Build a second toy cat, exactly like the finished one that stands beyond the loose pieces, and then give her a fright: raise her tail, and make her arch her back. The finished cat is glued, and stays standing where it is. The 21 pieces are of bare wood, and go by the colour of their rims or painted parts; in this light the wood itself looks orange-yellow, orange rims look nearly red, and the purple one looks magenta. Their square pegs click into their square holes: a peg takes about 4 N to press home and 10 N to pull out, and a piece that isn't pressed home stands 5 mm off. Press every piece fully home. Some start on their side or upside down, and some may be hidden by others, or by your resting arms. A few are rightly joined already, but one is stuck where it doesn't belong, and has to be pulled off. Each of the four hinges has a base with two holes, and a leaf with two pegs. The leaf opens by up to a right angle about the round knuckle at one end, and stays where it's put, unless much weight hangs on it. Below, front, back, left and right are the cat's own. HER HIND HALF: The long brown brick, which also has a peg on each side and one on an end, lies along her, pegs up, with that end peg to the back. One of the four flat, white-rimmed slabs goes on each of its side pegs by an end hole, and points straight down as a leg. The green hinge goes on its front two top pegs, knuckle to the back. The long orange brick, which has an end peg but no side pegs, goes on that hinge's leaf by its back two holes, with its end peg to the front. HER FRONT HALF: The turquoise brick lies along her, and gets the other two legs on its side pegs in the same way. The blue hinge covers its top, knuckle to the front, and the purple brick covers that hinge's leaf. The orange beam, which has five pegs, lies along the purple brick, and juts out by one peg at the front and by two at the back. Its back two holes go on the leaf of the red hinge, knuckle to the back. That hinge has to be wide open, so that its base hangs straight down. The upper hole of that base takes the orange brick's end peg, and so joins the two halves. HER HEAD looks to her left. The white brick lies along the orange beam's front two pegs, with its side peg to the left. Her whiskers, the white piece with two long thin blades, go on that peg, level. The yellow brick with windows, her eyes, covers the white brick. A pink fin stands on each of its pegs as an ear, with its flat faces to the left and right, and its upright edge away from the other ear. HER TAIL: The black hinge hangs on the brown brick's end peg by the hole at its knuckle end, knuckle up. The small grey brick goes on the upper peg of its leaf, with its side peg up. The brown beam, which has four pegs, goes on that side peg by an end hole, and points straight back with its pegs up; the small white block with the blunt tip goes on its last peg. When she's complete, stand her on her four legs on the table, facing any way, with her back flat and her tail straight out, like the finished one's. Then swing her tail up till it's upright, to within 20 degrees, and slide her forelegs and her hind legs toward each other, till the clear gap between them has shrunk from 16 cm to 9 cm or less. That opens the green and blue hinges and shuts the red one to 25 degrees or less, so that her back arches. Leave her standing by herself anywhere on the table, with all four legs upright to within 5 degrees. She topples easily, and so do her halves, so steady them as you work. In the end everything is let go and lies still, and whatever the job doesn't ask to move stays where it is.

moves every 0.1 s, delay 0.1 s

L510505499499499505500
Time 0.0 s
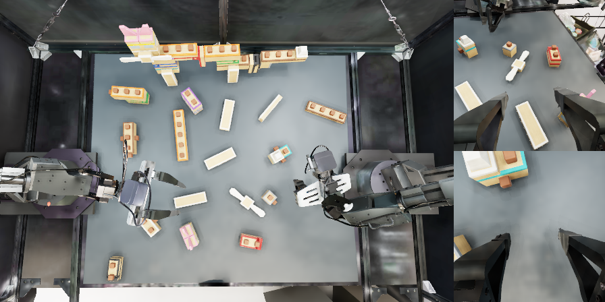C583 R563713256483590539595505530054 L473678236591537483484495401054

L520509499498499509500
L531509499497498511500
L537509501498497511500
L539511504499495512500
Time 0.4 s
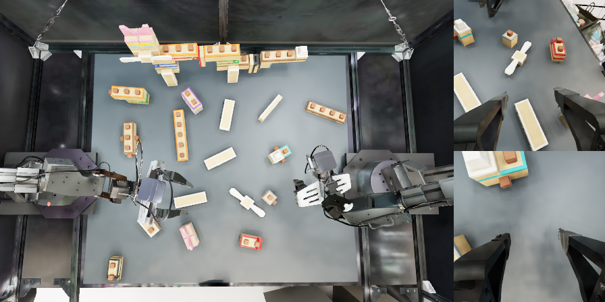C583 R563713256483590539595505530054 L478683236587546484487490401054

L540511506500494512500
L531506505501496508500
L531505506503495506500
L535506509503493506500
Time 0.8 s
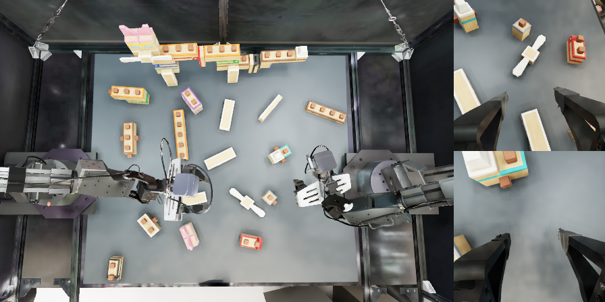C583 R563713256483590539595505530054 L491690239579561490498487401054

L535507509502492506500
L535507510502491505500
L538506513503489504500
L537505514504489503500
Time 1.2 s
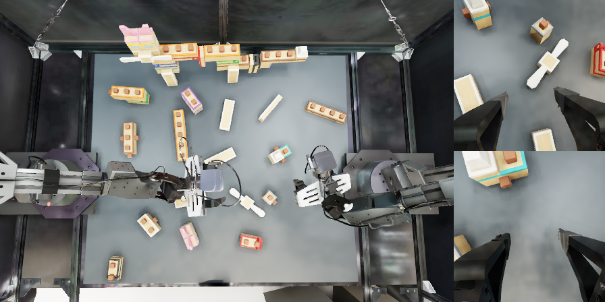C583 R563713256483590539595505530054 L502696244572569501511489401054

L538503515506490501500
L539502517506489499500
L536501516506490499500
L536498516507489497500
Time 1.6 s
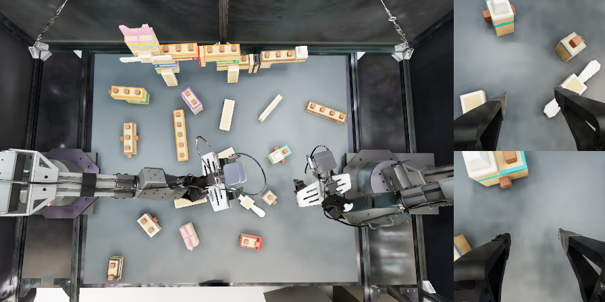C583 R563713256483590539595505530054 L512702249567573513525494403054

L536498516506489496500
L530495512505492496500
L527493510505493496500
L526491510504493495500
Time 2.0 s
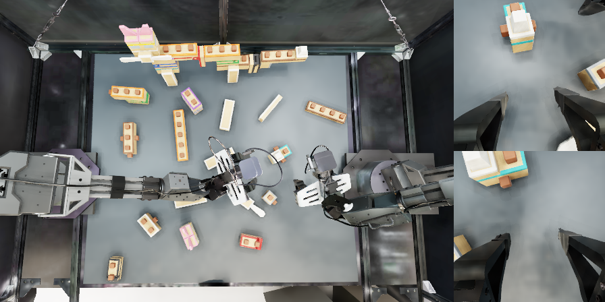C583 R563713256483590539595505530054 L523707256564572527539500408054

L524491509504494495500
L520488506503496495500
L517487504503497495500
L516486503502498495500
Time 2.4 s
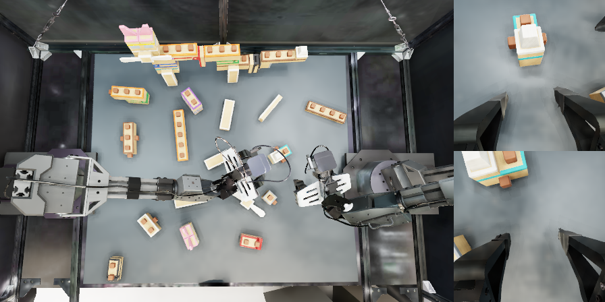C583 R563713256483590539595505530054 L529710259563570534546503411054

L515486503502498495500
L515485503502498495500
L514485504502498495500
L514484504502498495500
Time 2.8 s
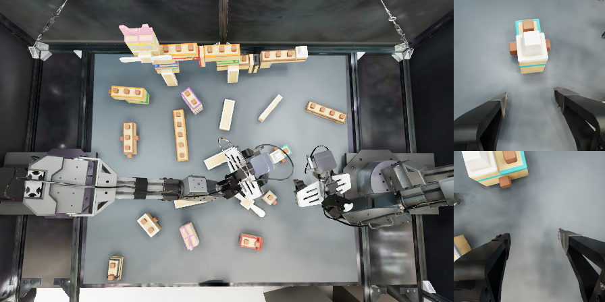C583 R563713256483590539595505530054 L531712260562569537548503413054

L513484503502498495500
L511483502502499495500
L509482500502500496500
L509480500501500496500
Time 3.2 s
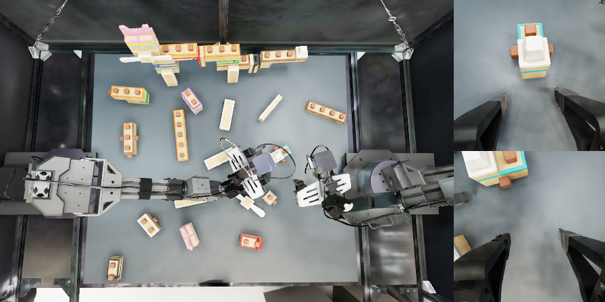C583 R563713256483590539595505530054 L533713261562568539550504414054

L508480499501500496500
L508481499501500496500
L507482499501500496500
L506483500501501497500
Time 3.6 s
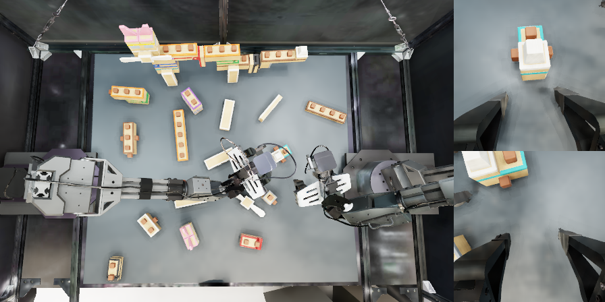C583 R563713256483590539595505530054 L534712262563567540551504414054

L505486499
L504488499
L502491499
L501495499
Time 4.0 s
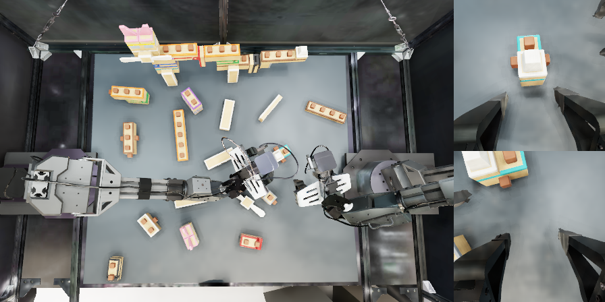C583 R563713256483590539595505530054 L535709262564566540550503414054

L501498499
hold
hold
hold
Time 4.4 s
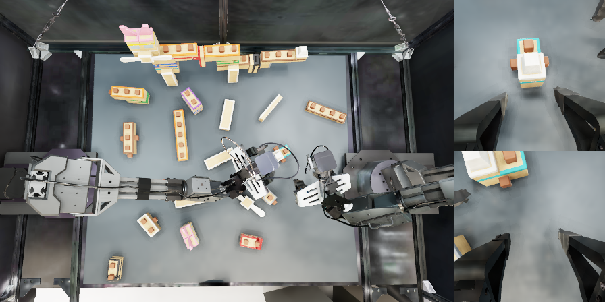C583 R563713256483590539595505530054 L535708262564565540550503414054

L503502499500499499495
L506503500500499499495
L508506501
L507512502
L505516503
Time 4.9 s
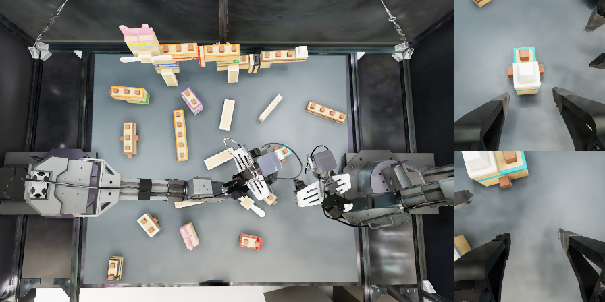C583 R563713256483590539595505530054 L538706261566564540550501414050

L504517505
L503517506
L503516507
L503517507
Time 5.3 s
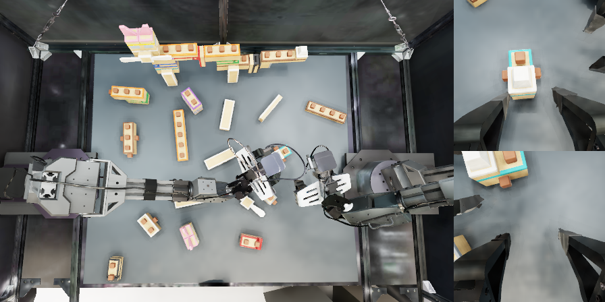C583 R563713256483590539595505530054 L540708261566564539550502413050

L502517508
L500515508
L499512506
L498512507
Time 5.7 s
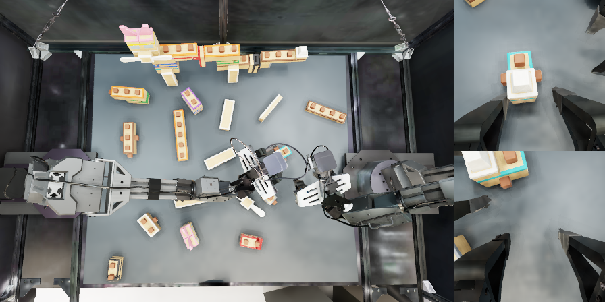C583 R563713256483590539595505530054 L541709262566564539550502413050

L497511506
L497512506
L497512506
L497509505
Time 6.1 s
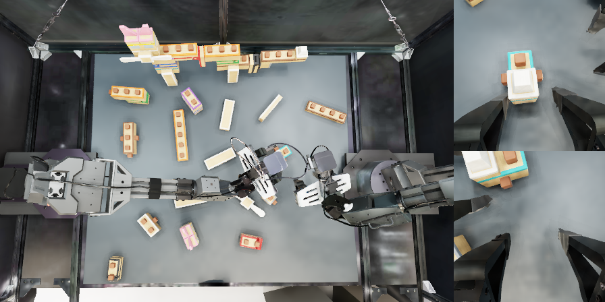C583 R563713256483590539595505530054 L541710262566564539550502413050

L498505503
L499503500
L499502499
L499502499
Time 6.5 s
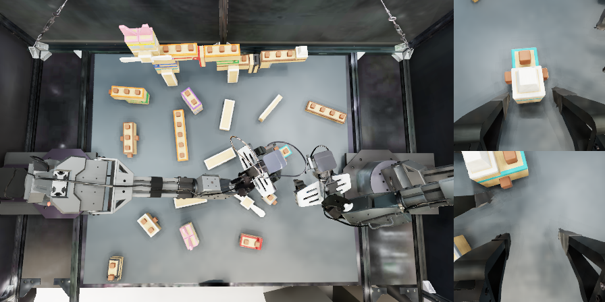C583 R563713256483590539595505530054 L541712263565565540551502414050

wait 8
L500502501500498499500
L500502501
L500502500500498500500
L501502500
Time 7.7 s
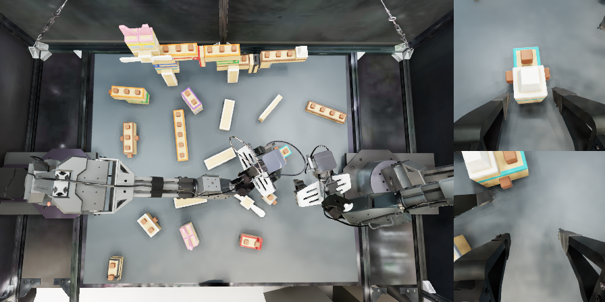C583 R563713256483590539595505530054 L541712264565564541552502415050

L501500500
L502498499
L503496499
L503496499
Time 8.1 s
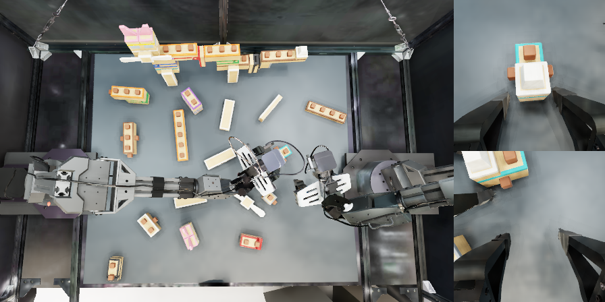C583 R563713256483590539595505530054 L540714264564565541553502415050

L503496499
L503496499
L502497499
L501498499
L501498499
L501498499
L501498499
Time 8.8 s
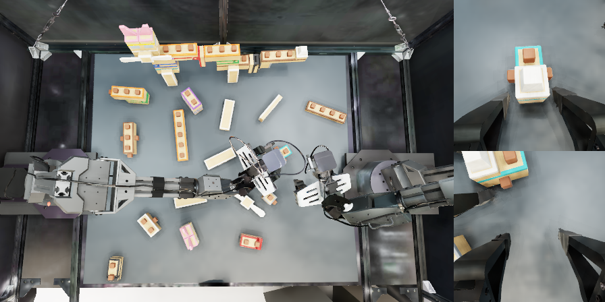C583 R563713256483590539595505530054 L541713264564565542553502415050

hold
hold
R500500500500500500495 L500500499500499500460
R500500500500500500495 L500500499500499500460
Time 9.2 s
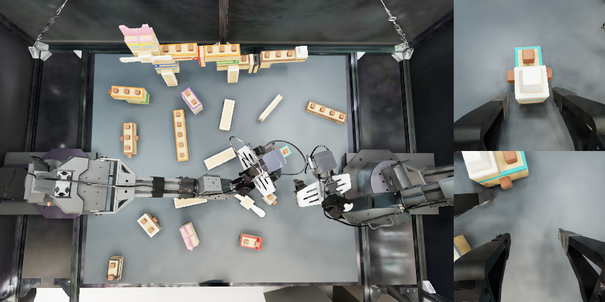C583 R563713256483590539595505530053 L541713264564565542553502415043

L500500499500500500464
L500500500500500500469
L500501500500500500469
L500500501500500500469
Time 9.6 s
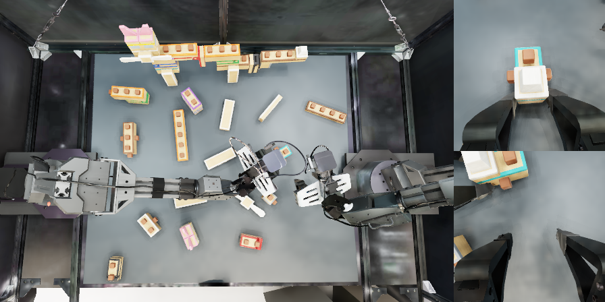C583 R563713256483590539595505530050 L541713264564565542554502416031

L497495500499498500490
L494490499499497499490
L493487499499496499490
L490483498498495499490
L489481496498494498490
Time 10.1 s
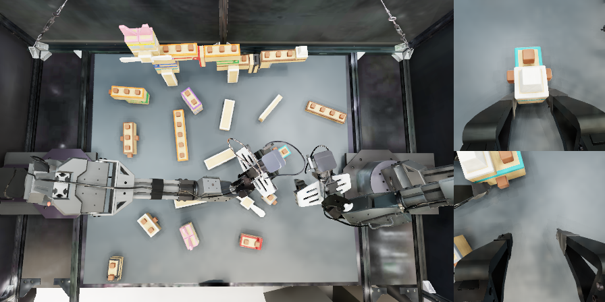C583 R563713256483590539595505530050 L540712263562565543556501417031

L488481496498494498490
L487484495497492498490
L485484496497490497490
L486486496497491497490
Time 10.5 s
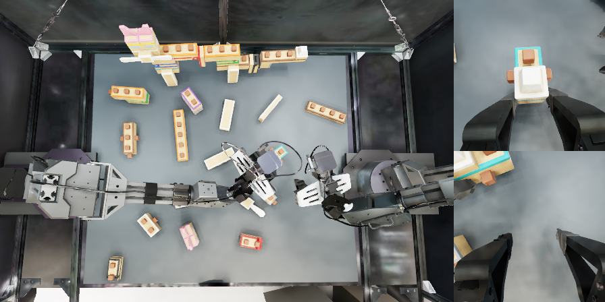C583 R563713256483590539595505530050 L537707262560565547563498422031

L487487495497490496490
L487487494496486495490
L491488493496484493490
L496488492496483491490
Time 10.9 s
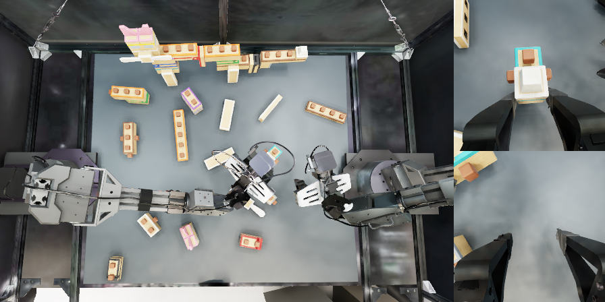C583 R563713256483590539595505530050 L534704260555564553574492433031

L504488492496483488490
L508494493497484488490
L510498493498484488490
L512499492498485487490
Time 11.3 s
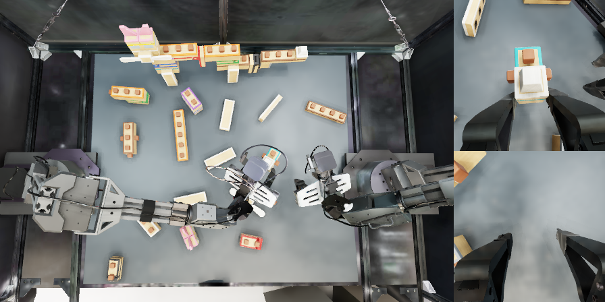C583 R563713256483590539595505530050 L535700258552560561584477451031

L508499495499491492490
L508499495499491492490
L510499495499489489490
L510500493498487487490
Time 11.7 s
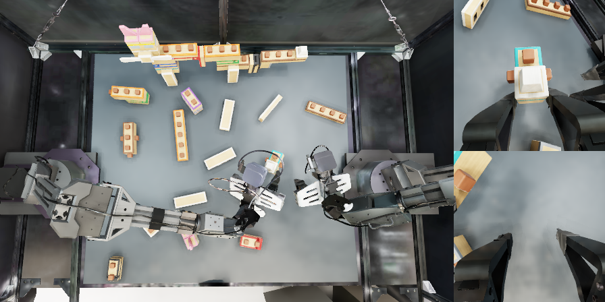C583 R563713256483590539595505530050 L539700256550555567586464465031

L510500491499488488490
L508499491499489488490
L507499492499490489490
L505500493499491490490
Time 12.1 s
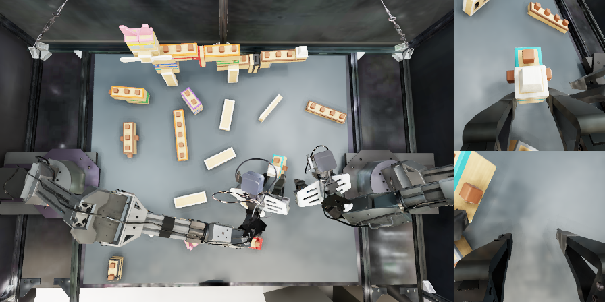C583 R563713256483590539595505530050 L542700252548550572584450479031

L505499494499492490490
R501495503499505499500 L503499497500495494490
R503491506498509498500 L501498499501498497490
R501485508497513497500 L500498502
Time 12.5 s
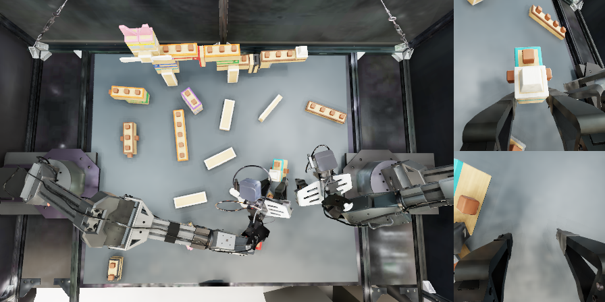C583 R564712257486591539596503527050 L543700250546547575580441487031

R500482506496514497500 L500498502
R498486504497510499500 L500499502
R499486502496509499500 L500499502
R499483501495510498500
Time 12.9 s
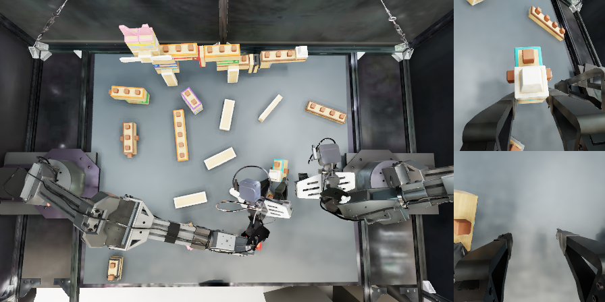C583 R567709259496592538599499513050 L543700250546546576579440488031

R499484501495510498500
R499483501494510498500
R498481499493510498500
R498480499492510498500
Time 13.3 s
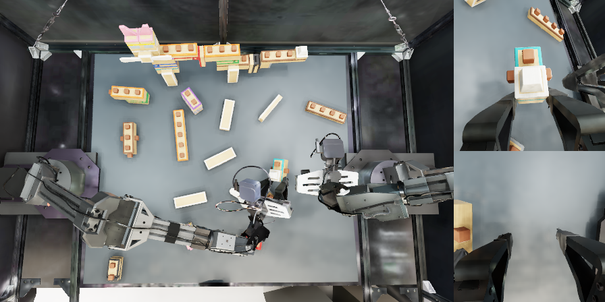C583 R569704259505595532600494501050 L543700251547545576579440487031

R497480497492510498500
R495479496491510498500
R494479496491510498500
R495484497493507499500
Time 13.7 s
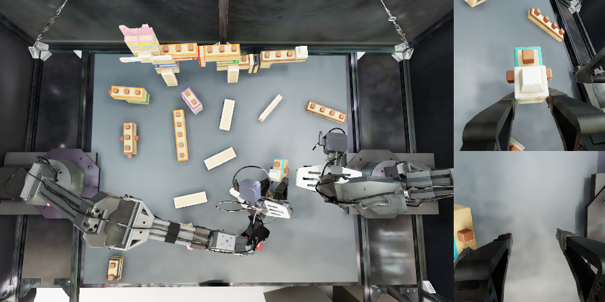C583 R570699257514597522599488489050 L543700251547545576579440487031

R492485498493506499500
R489484497492506498500
R488483497492507498500
R488483497492506498500
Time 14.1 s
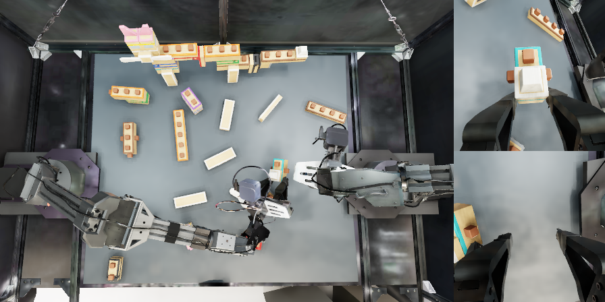C583 R569694255519597512597483482050 L543700251547545576579440487031

R487485497492505498500
R485485498492505498500
R483485498492505499500
R482485499492504499500
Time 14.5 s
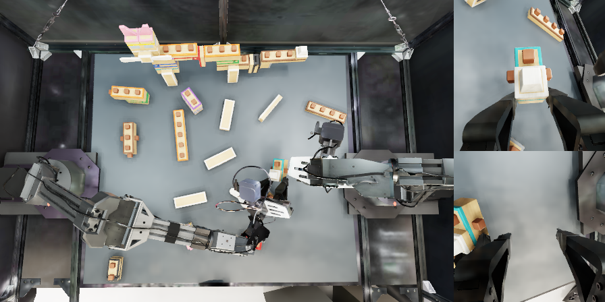C583 R566690254524597501594476477050 L543700251547545576579440487031

R484487499493504499500
R484488500493504499500
R483489501493503500500
R481489502493503500500
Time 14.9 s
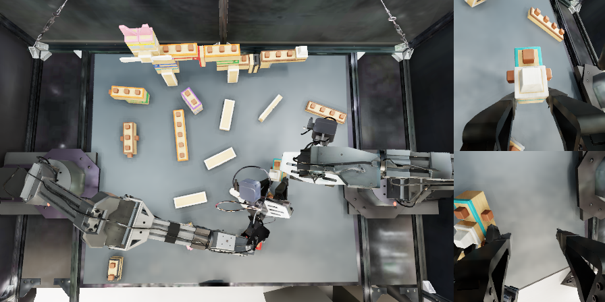C583 R561687253528596491592471475050 L543700251547545576579440487031

R481488502493504500500
R481488502492504499500
R485490502494502500500
R484491503494502501500
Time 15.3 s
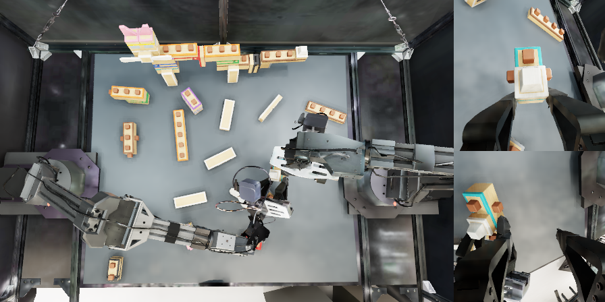C583 R556684253530594482590466474050 L543700251547545576579440487031

R482491504494502501500
R480491506493503501500
R480491506493503500500
R480491506492503501500
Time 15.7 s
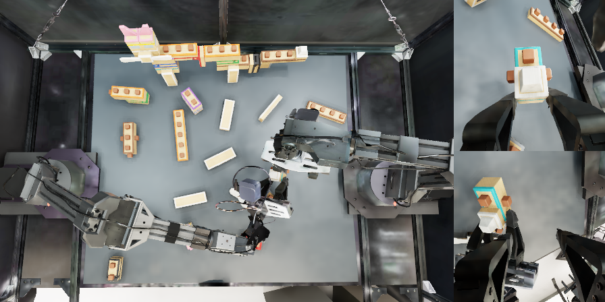C583 R552683254532591474589462474050 L543700251547545576579440487031

R485492504494502501500
R485493505494502501500
R483494506493502501500
R482494508492502501500
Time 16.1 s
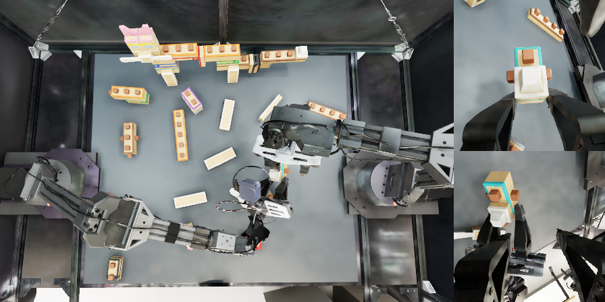C583 R547682255533588466587458475050 L543700251547545576579440487031

R482494509492503501500
R484493507494502501500
R485496507493502501500
R485499507492502500500
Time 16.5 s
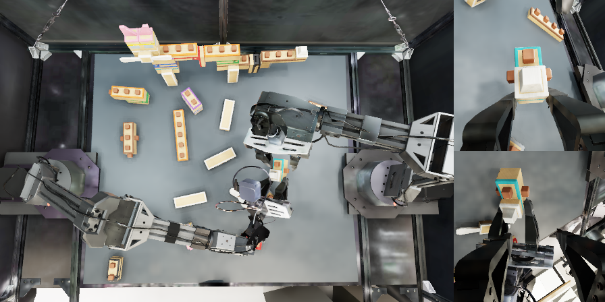C583 R542682257534584457585453477050 L543700251547545576579440487031

R484501509491502500500
R487500508493502500500
R490502506494502500500
R492504504494501499500
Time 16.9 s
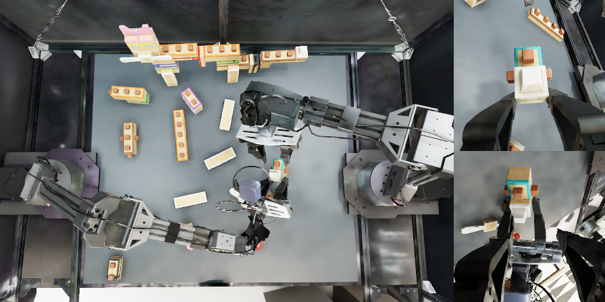C583 R539684259536578448583448479050 L543700251547545576579440487031

R493505503494501499500
R494503503495501500500
R495503502497501500500
R496502501498501500500
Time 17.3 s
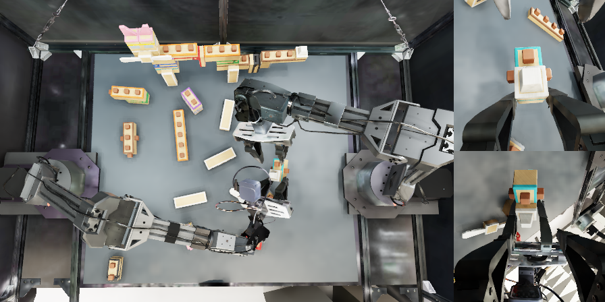C583 R538688260539572443580443482050 L543700251547545576579440487031

R497502500498500500500
R497501500498500501500
R498500500498500501500
R498500500
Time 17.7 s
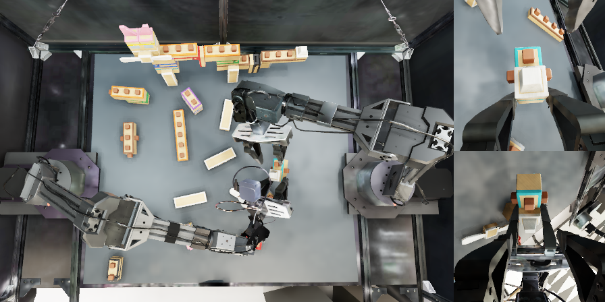C583 R538691259541569441578440484050 L543700251547545576579440487031

R498499501498501501500
R498498500
R499498500
R499498499499500501500
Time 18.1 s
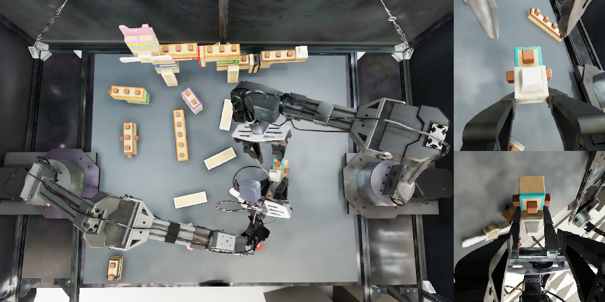C583 R538692259542568439577438485050 L543700251547545576579440487031

R500499499
R500499499
R500498498
R500498498499500501500
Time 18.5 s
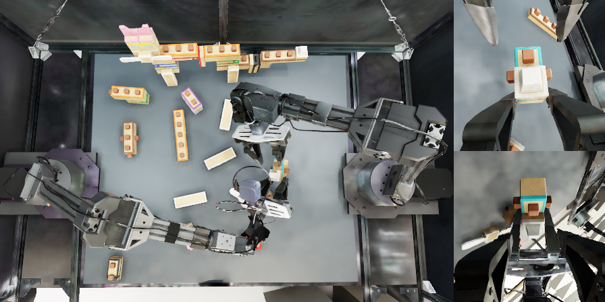C583 R538693259543567439577438485050 L543700251547545576579440487031

R500498498
R500498499
R500499498500500501500
R500499498
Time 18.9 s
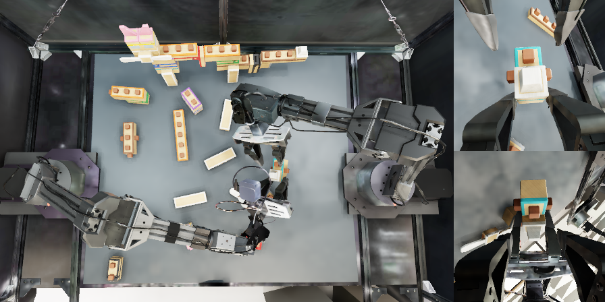C583 R539694259543566438576437486050 L543700251547545576579440487031

R500498498499501501500
R499498498
R499498499499500501500
R499497499
